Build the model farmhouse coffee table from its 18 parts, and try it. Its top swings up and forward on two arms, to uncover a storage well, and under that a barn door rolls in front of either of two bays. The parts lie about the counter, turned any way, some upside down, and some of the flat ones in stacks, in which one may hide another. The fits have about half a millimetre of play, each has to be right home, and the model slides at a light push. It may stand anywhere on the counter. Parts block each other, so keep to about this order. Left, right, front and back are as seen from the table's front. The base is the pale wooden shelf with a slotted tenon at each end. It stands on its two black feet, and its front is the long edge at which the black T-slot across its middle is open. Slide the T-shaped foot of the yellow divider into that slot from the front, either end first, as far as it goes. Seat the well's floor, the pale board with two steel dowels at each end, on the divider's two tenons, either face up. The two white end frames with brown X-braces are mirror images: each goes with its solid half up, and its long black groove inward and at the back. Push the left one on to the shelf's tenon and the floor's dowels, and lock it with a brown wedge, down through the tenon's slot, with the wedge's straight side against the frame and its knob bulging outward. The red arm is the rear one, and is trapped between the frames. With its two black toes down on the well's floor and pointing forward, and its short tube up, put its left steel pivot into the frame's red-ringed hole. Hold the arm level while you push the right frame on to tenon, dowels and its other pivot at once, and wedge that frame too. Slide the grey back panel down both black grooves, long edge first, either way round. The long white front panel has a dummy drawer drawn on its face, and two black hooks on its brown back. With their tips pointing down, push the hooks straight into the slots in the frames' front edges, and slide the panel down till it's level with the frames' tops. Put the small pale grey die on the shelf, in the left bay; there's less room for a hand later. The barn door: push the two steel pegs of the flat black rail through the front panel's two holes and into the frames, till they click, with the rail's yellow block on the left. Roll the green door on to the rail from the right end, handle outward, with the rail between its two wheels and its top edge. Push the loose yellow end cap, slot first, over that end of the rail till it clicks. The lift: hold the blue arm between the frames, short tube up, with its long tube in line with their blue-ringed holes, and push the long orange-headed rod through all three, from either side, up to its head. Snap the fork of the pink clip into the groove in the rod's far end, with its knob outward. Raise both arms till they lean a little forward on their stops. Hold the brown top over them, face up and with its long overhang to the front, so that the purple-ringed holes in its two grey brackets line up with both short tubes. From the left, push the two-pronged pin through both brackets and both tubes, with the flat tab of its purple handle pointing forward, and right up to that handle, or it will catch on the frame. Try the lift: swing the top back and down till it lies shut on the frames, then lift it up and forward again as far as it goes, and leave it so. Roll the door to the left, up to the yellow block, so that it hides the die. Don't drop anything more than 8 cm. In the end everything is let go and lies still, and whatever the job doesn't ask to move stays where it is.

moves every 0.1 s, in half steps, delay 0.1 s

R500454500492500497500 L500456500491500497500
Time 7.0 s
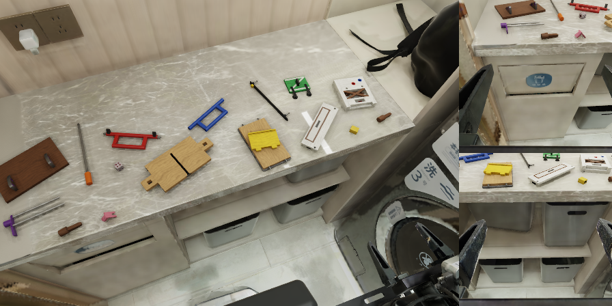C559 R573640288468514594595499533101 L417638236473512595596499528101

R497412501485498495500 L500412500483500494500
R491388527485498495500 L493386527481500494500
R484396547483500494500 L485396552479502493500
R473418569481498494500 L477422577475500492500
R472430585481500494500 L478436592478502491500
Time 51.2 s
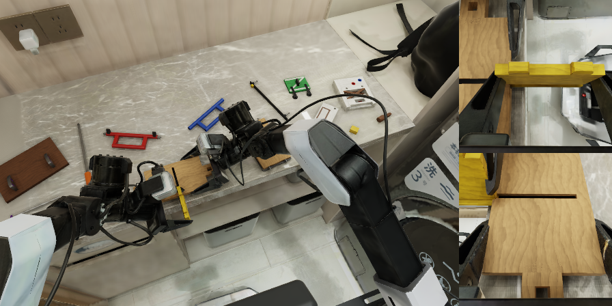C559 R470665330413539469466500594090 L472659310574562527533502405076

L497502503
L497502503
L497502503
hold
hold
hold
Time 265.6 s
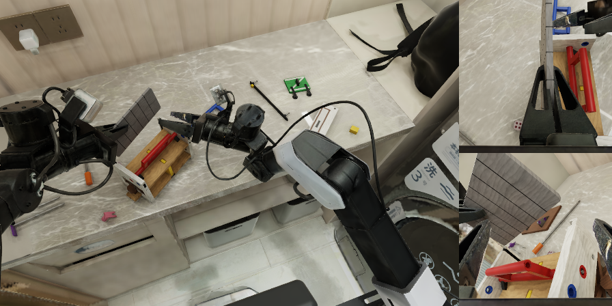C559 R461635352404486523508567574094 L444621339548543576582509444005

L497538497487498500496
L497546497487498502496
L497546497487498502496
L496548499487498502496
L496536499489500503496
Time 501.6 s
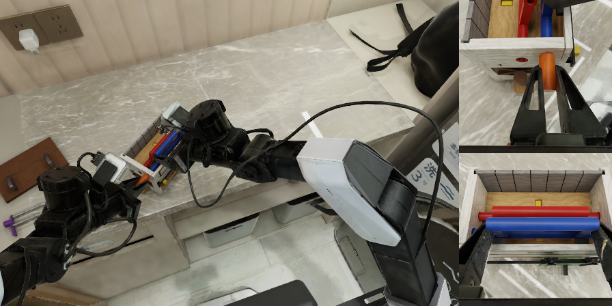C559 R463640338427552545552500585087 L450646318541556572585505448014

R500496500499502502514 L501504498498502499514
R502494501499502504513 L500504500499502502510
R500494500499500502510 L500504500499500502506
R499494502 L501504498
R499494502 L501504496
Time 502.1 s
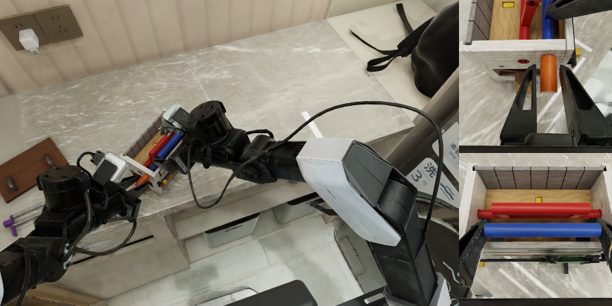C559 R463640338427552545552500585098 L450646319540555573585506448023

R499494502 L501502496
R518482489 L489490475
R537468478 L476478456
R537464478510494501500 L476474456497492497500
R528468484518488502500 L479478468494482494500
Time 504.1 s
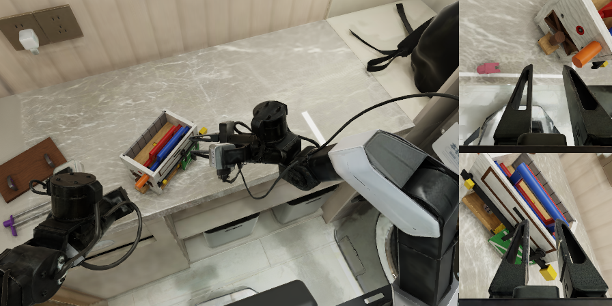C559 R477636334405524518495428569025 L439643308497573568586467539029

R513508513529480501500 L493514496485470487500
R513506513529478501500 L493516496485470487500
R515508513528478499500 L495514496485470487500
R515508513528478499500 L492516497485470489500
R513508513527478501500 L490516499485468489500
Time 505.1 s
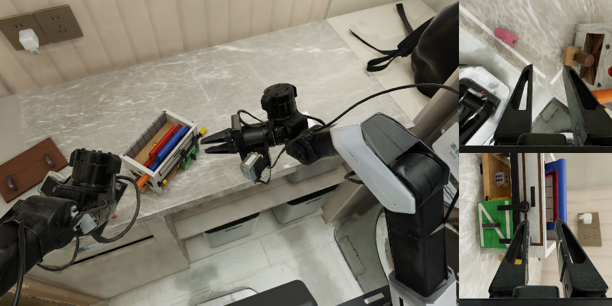C559 R483640336403523489475404513025 L435648307484588544538465586029

R513504511528478499500 L488518498484468486500
R508500509515488499500 L486516498485468489500
R502498507 L488516498485468489500
L488516498484468486500
L486516498484468486500
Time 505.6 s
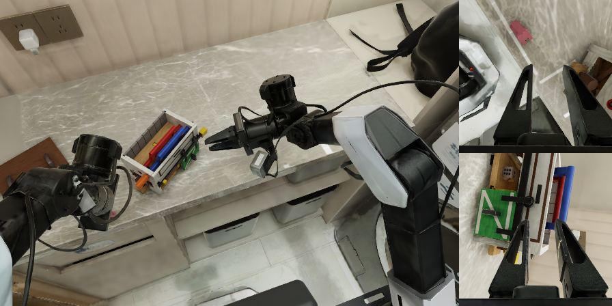C559 R485641337405526483474403497025 L432651307484595528506473596029

L486516498485466487500
L489516496485466487500
L489516496484468486500
L487514496484468486500
L486514498485466487500
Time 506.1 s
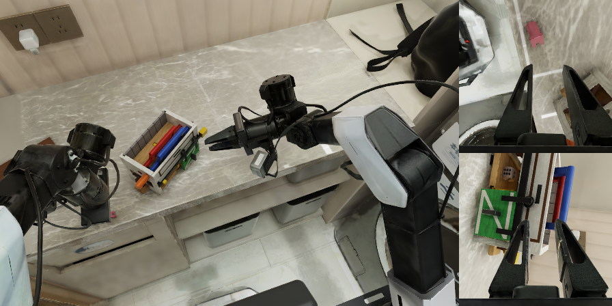C559 R485641337405526483474403497025 L430654307490599513474485595029

L487512496486466485500
L487512496486468485500
L487512496485468487500
L491510497490480492500
L495506496495494496500
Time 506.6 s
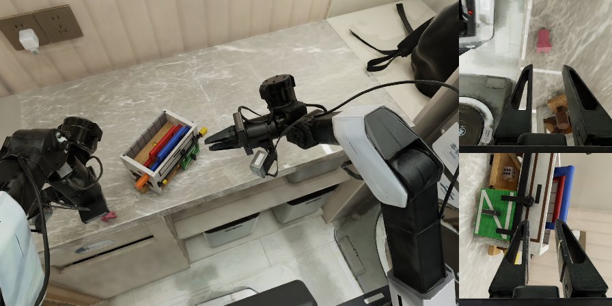C559 R485641337405526483474403497025 L428656306499600502449498586029

L499502496
L499502496
L499502496
L499500496
L499500496
L499500496
L499502496
L499502496
L497500495
L497500495
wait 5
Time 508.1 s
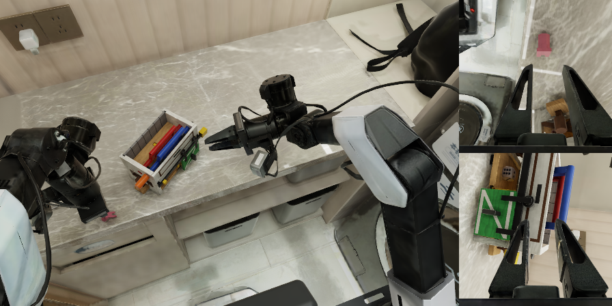C559 R485641337405526483474403497025 L427657306500600501448499586029

hold
L500514500
L500528500
L500534500499500502500
L501534498
L501526498
L501518498
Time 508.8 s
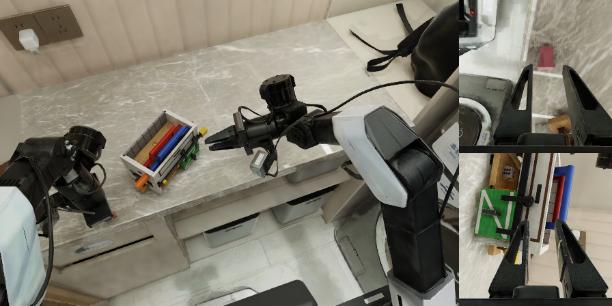C559 R485641337405526483474403497025 L428664306500600500448500586029

L500506500
hold
hold
hold
L501498503502502501471
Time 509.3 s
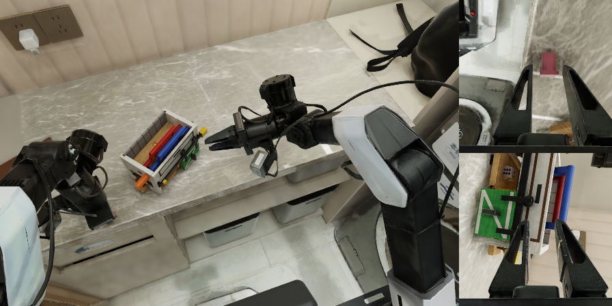C559 R485641337405526483474403497025 L427665305500600500448500586029

L501500503502502501471
L502500501502500501486
L500500500500500500487
L500500500500502500487
L502500501500502500487
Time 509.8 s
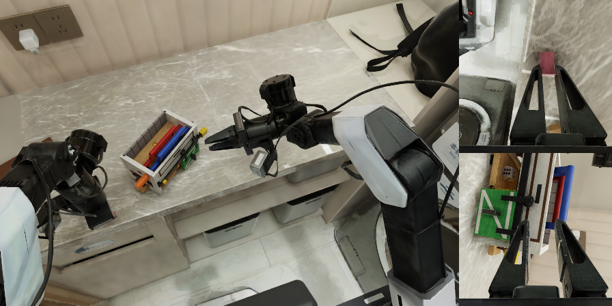C559 R485641337405526483474403497025 L427665305500600500449499586014

L502492501
L501484503
L503472503
L506462502
L504454501
L503452503
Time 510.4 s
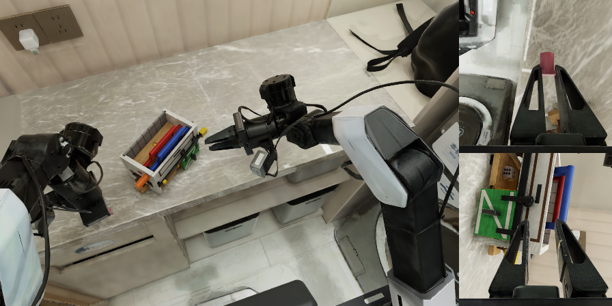C559 R485641337405526483474403497025 L427657305500600500449499586014

L505472504
L505494504
L504504501
L504502501
L504502499
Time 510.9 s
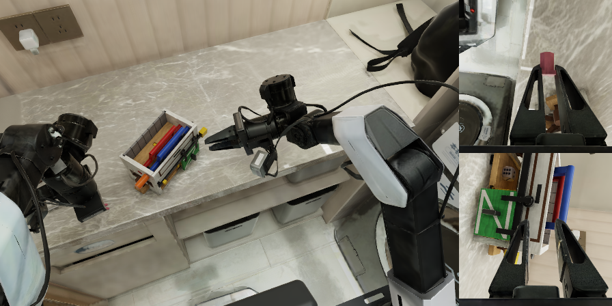C559 R485641337405526483474403497025 L427654306499600501449499586014

L504502499
L504500501
hold
hold
L504502499
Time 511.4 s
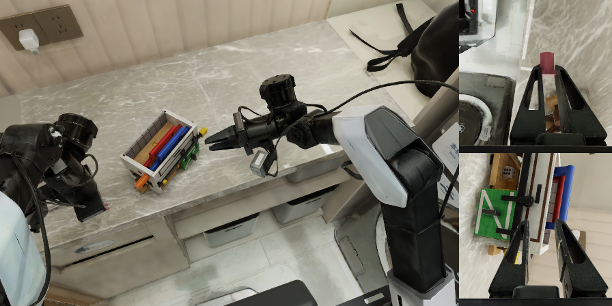C559 R485641337405526483474403497025 L427654306499600501449499586014

L504502499
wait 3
R491488497499514502500 L506488494505514504490
R484476492497526501500 L511474487510530508490
R478468482501528504500 L514464484514536509490
R479466480501526504500 L515462486516534509490
R480472483499526504500 L519468487514534509490
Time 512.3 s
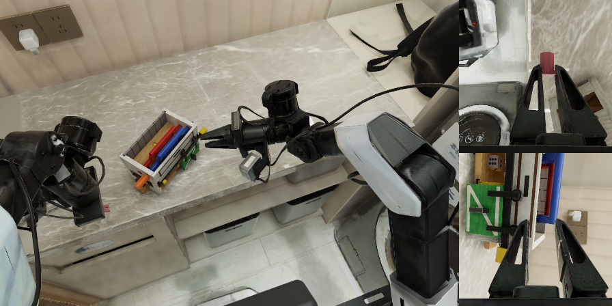C559 R482637337403525503476403506025 L429649304494599509470489595014

R480472483497528503500 L522470490514536509490
R486480485501514503500 L523472493514534509490
R494488487 L523472495514534509490
R499496497 L524472497514536509490
L527472501514534509490
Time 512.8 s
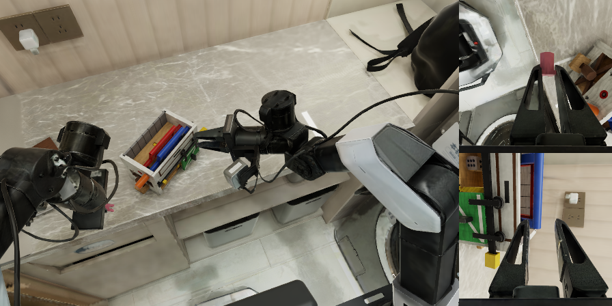C559 R479633335404524514478403511025 L435643303491597523502477597014

L528474503514534509490
L530476506514534509490
L531478508514534509490
L532478511514536509490
L532480513514534509490
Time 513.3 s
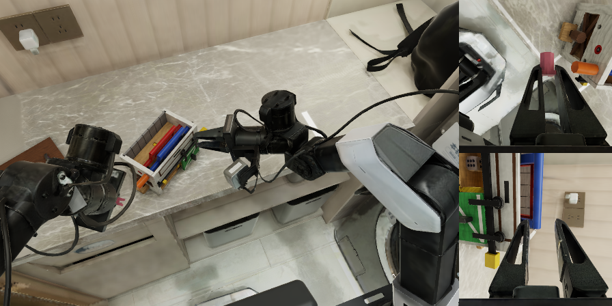C559 R479633335404523514478403510025 L442638305493593537534468588014

L531482514514534509490
L535484516514536509490
L535484516514534509490
L536488518512534508490
L535490522512534508490
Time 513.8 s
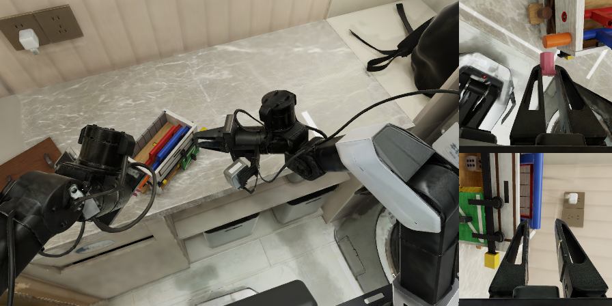C559 R479633335404523514478403510025 L450634309499588548562463569014

L534492524512534508490
L536494525514534509490
L536494526514534509490
L536496526512536508490
L534498530512534508490
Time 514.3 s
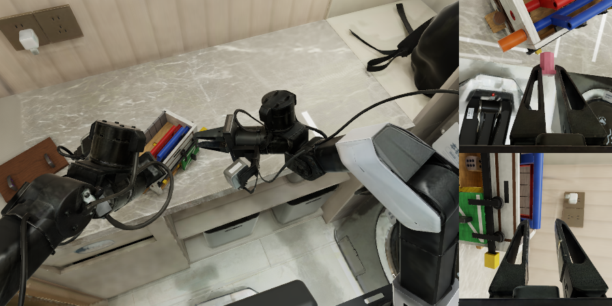C559 R479633335404523514478403510025 L459631315509582557583462541014

L534498532514534509490
L531500533514534509490
L529502535514532509490
L526504536514532509490
L526506536512534508490
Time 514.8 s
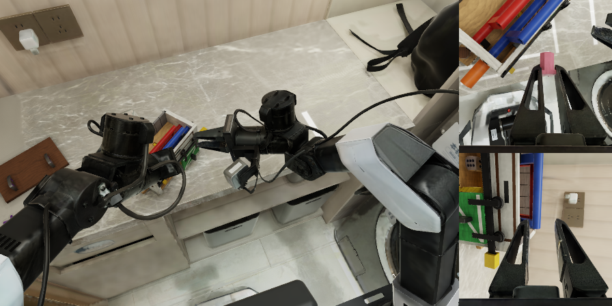C559 R479633335404523514478403510025 L467631323521575562594467508014

L522508535510530508490
L515510532511524506490
L512508527509518505490
L503506516505510504490
L502504513504508501490
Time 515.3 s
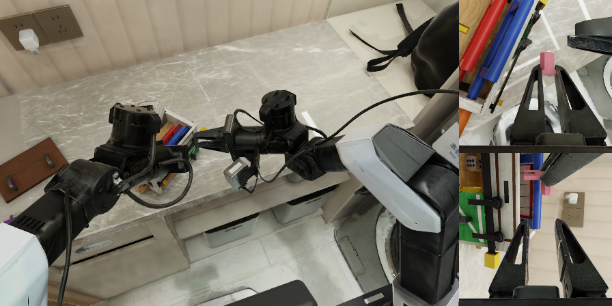C559 R479633335404523514478403510025 L472633329530572562595472485014

L504504514505510504490
L503504516505510504490
L505506516503510503490
L503504518505510504490
L501506515505510504490
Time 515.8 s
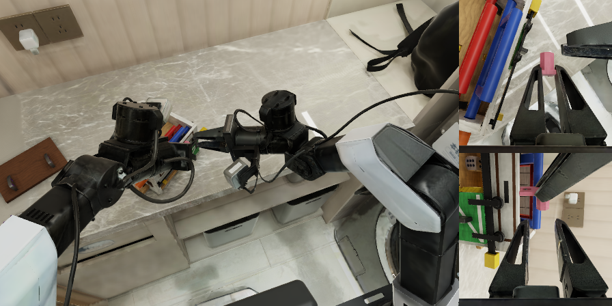C559 R479633335404523514478403510025 L474634332534571562594476475014

L499504510502506501490
L496500507
L494498504
L495500503
L496500501
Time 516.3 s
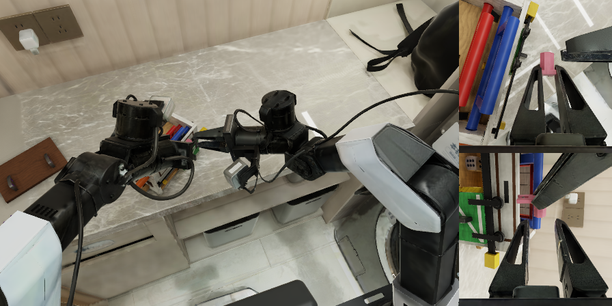C559 R479633335404523514478403510025 L474634333536570561593476472014

L497500501
L497500503
L497500503
L496500501
L496500501
L496500501
L495500503
L497500503
L497500501
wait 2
R489504501
R480508502499500497500
R478510503
R480508502
R487506502
R487506500
R485506501
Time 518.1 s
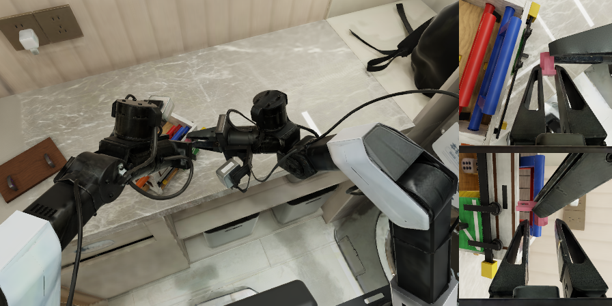C559 R475634336404524514478403510025 L474634333536570561593476472014

R483506501
R485506501
R492504499
R496504499
R498502499498500499476
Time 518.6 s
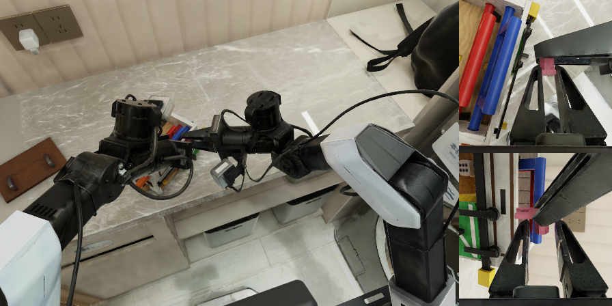C559 R473635336404524514478403509025 L474634333536570561593476472014

R498502499498500499476
R498502499499500497490
R498502499499500497490
R498502499498500499490
hold
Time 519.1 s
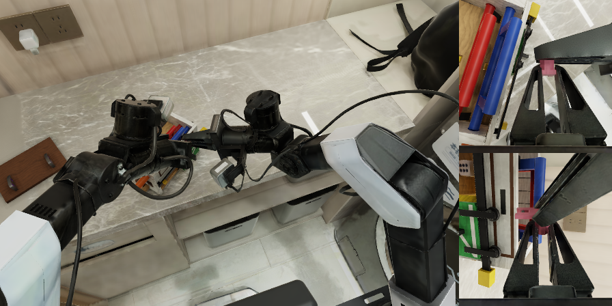C559 R472635337404524514477403510011 L474634333536570561593476472014

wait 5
L500500500500500500514
L500500500498500499512
L500500500498500499509
hold
hold
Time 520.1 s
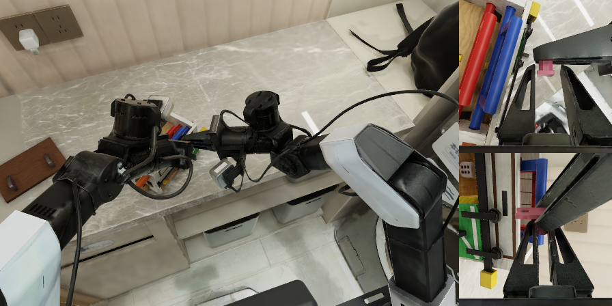C559 R472635336404524514477403511011 L473634333536571561593476473025

hold
R507480530504508506490 L492482485
R512460561507514511490 L483464469
R517458577509516511490 L475456481510500495500
R518466580509516511490 L468454500518498491500
R515476568507514511490 L467470506515498492500
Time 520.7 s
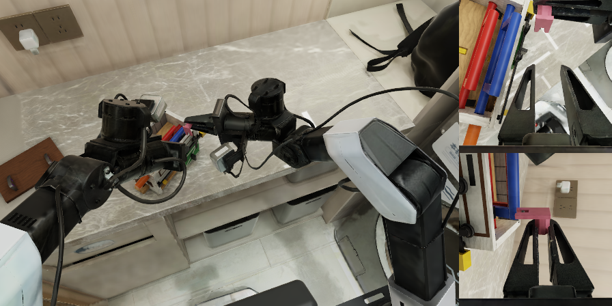C559 R474628348404517523484402508011 L470627330538566564592475471025

R514490566507514511490 L471490530513498492535
R513496570509514511490 L473506556513498492535
R515504570507516511490 L473516569513498494521
R508524547506516513490 L476520572510498495500
R499540523507514511490 L477516568510498495500
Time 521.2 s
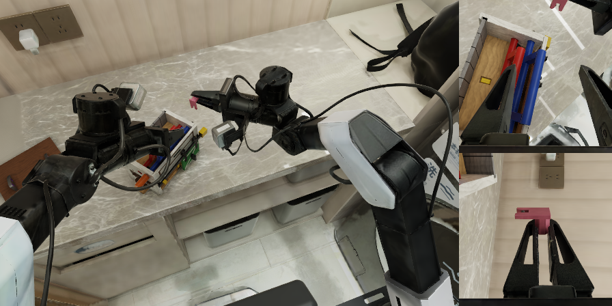C559 R477627363407505536496400503011 L465627342542556571591472468060

R494552506504510508490 L479514563510498495500
R494540500503506505490 L484512543508500496500
R494522494 L488508536508500496500
R496512492 L487504532508498496500
R494506492 L488500530507498498500
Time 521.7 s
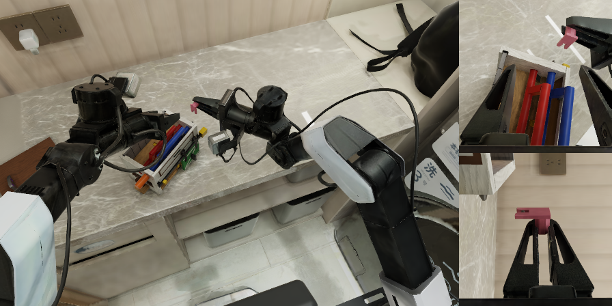C559 R476635364409501541499400501011 L462629353544549575589471466060

R496506492 L490504524503500497500
R497506495 L491504520
R497508495 L490504518503498499500
R497508495 L491504516
R497506495 L492502516503498497500
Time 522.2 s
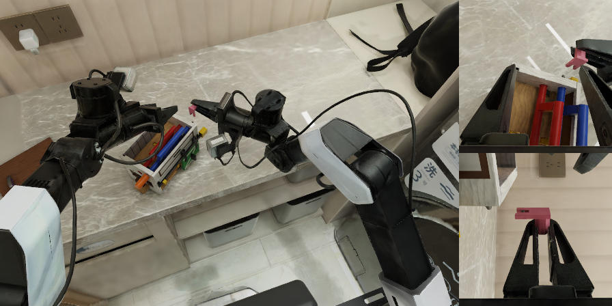C559 R475636362409500541500400500011 L460630357545547576589470466060

R497506495 L492502516
R499504497 L494502511
L494500504
L496498501
L496498501
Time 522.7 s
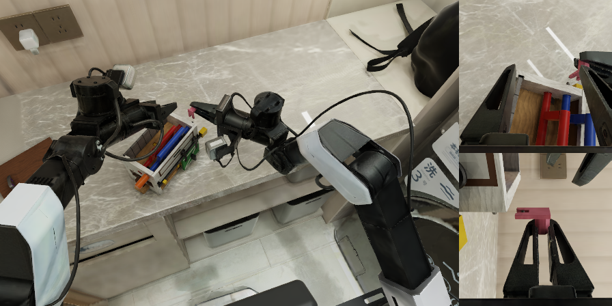C559 R474637362409500541500400500011 L460631359545545577589470466060

hold
hold
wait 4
R499504496
R496510492
R495512490500498500490
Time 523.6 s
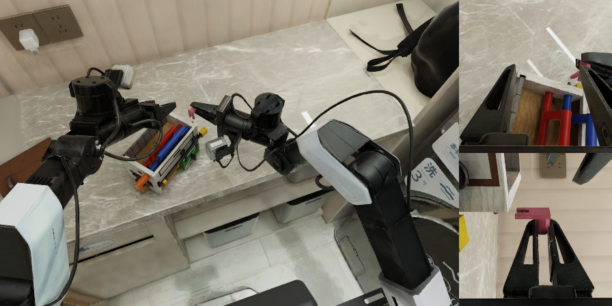C559 R474637361409500541500400500011 L459630359545545577589469466060

R495514490
R498508493
R499502497
hold
hold
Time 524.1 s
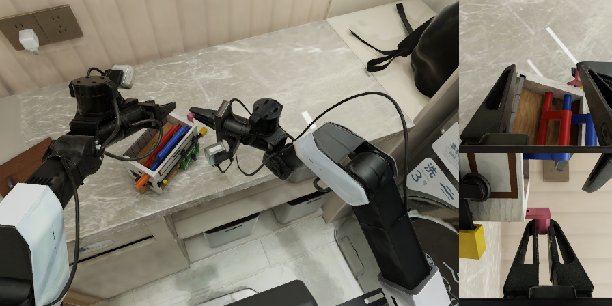C559 R474639360408500540500400500011 L459630359545545577589469466060

hold
R499502497500498500490
R496504494500496500490
R497510495
R499512497
R499512497
R499514497
R502514501
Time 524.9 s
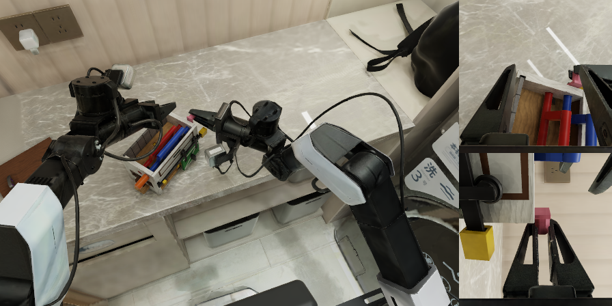C559 R473641360408500540500400500011 L459630359545545577589469466060

R503514503
R504512501
R502510501
R500510500
R500510500
